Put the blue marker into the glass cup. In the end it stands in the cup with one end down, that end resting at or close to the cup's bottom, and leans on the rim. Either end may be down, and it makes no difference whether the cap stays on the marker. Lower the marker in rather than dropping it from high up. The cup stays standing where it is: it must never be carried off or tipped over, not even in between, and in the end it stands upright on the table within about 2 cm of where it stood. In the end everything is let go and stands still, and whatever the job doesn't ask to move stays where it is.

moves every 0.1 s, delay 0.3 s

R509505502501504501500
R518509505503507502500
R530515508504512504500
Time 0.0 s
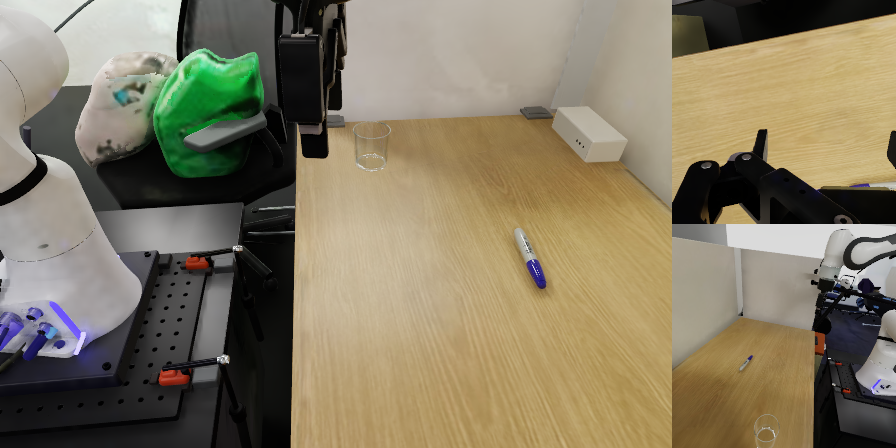C540 R498548340503600501515498599088e380463353

R540519511506515505500
R541517510505514505500
R544519511505514506500
R546519512506515506500
R549520513506516506500
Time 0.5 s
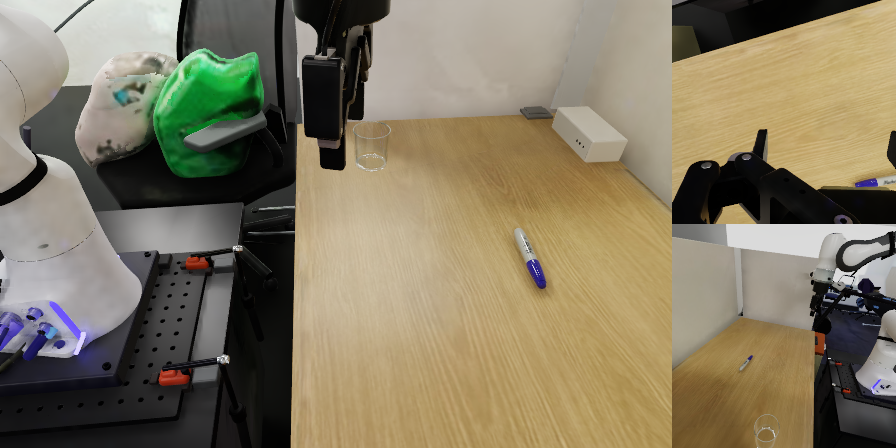C540 R505553342500600506527495596088e389460353

R538514510505512504500
R539515510504512505500
R541516511505513505500
R545518513506515505500
R537515510505512504500
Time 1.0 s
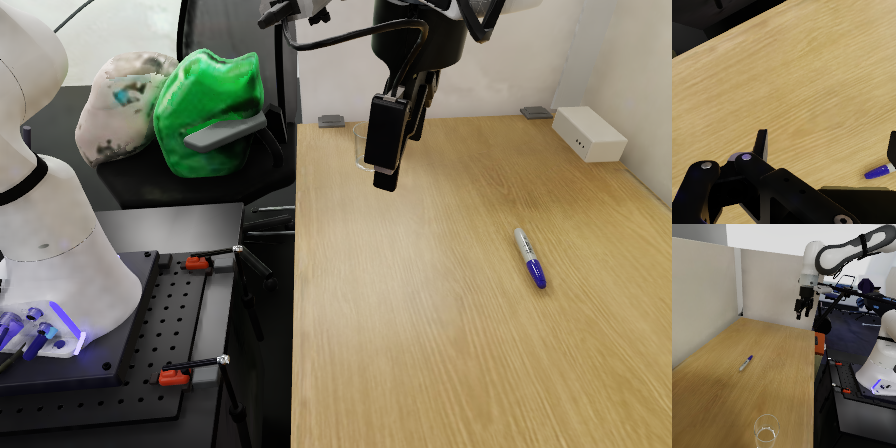C540 R520561345495599513544491589088e410458352

R539517510504513504494
R541519511505514504494
R546520513506516505500
R537516511504512504500
R539518510504512504500
